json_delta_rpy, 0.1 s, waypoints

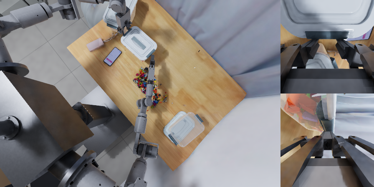R 597 15 163, 73 66 -18, 13 12 98, 0. L 577 303 168, 0 3 -100, -99 -11 0, 45. Camera 263 -215 1100, 9 9 -99, 75 -66 1

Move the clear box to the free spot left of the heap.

{"right": {"position": {"x": -3.6, "y": 3.7, "z": -31.4}, "rotation": {"roll": 0.2, "pitch": -0.7, "yaw": 1.0}}, "left": {"position": {"x": -0.6, "y": -3.2, "z": -33.6}, "rotation": {"roll": -1.5, "pitch": -0.6, "yaw": -0.5}}}
